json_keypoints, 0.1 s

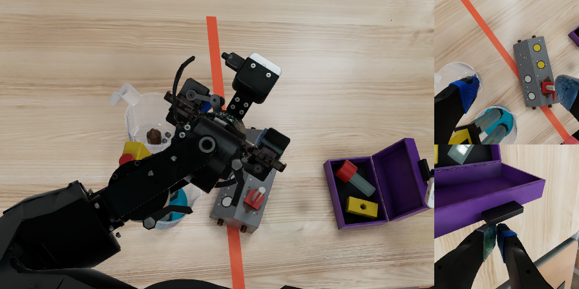R 259 -325 101, 61 21 -77, 79 -10 60, 0. L 301 33 222, 53 -37 -76, -58 -82 0, 75. Camera 1 202 865, 37 -20 -91, -8 -98 18
{"right": {"points": [186.4, -349.7, 193.7, 251.2, -323.8, 95.5, 267.1, -325.8, 107.5]}, "left": {"points": [237.3, 77.6, 313.2, 273.3, -6.2, 221.7, 328.5, 71.7, 221.9]}}

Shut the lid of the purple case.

{"right": {"points": [185.8, -326.5, 204.3, 250.6, -300.8, 106.1, 266.5, -302.8, 118.1]}, "left": {"points": [237.3, 77.8, 313.2, 273.3, -6.0, 221.7, 328.4, 71.9, 221.8]}}
